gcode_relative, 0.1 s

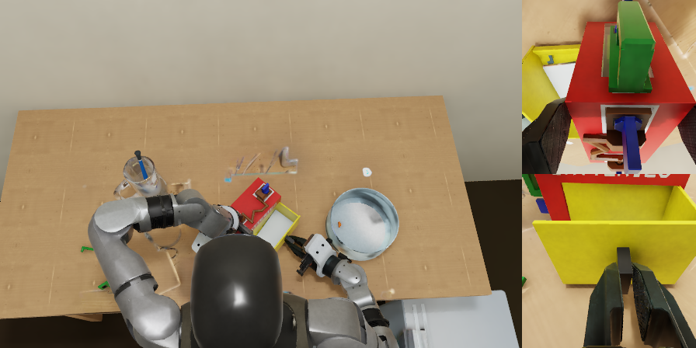R 205 -105 46, 62 72 -33, 76 -65 0, 9. L 239 22 94, 23 -24 -94, 70 71 -1, 72. Camera -42 -15 1046, 39 -3 -92, -4 -100 1

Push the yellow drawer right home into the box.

T1 G91 G1 X-0.1 Y1.5 Z-0.1 A0.1 B0.2 C-0.4 S0.0
T2 G91 G1 X0.0 Y0.0 Z0.0 A0.0 B0.0 C0.0 S31.4
